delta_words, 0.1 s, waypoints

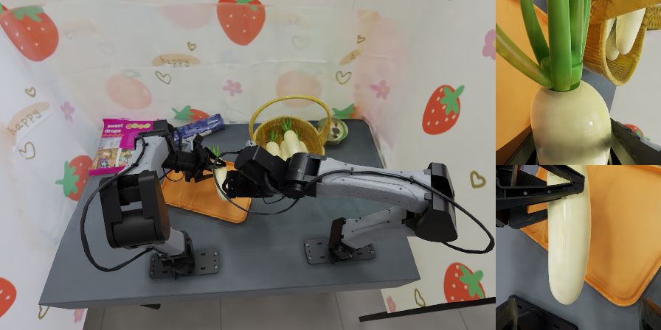R -39 657 346, -54 77 34, 84 48 25, 80. L -105 706 433, 79 59 15, 56 -80 20, 42. Camera 841, -2 85 53, 100 2 0

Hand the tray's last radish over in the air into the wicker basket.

R left 1 tipaway 0 close 1 L right 2 up 1 tipaway 1 tipright 1 close 42
